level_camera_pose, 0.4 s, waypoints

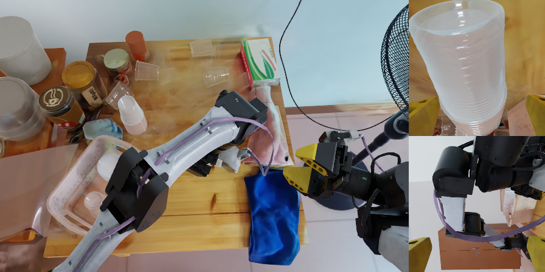R 177 572 209, -95 -2 32, -3 100 -4, 87. L -21 745 308, -43 89 13, -33 -3 -94, 82. Camera 795, 0 90 43, 100 0 0
R544643302405498532497600496087 L495686327457589513467497406082

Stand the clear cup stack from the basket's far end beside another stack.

R544643302405498532497600496088 L495691329458590513470500405082
